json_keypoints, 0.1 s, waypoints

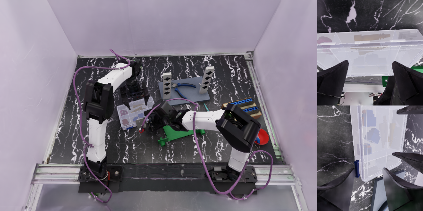R 274 65 58, 36 63 -68, 74 25 62, 53. L 347 151 54, -10 -4 -99, 29 -96 1, 82. Camera -186 13 939, 51 2 -86, 1 -100 -2
{"right": {"points": [230.8, -11.3, 140.4, 246.7, 55.7, 35.5, 301.1, 73.9, 81.0]}, "left": {"points": [359.9, 155.8, 173.5, 362.0, 102.1, 54.6, 332.6, 200.2, 53.9]}}

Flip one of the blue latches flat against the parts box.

{"right": {"points": [235.1, -12.6, 148.1, 253.8, 56.9, 45.3, 307.1, 74.3, 93.1]}, "left": {"points": [358.1, 157.1, 166.6, 359.3, 103.2, 47.6, 330.3, 202.2, 47.2]}}
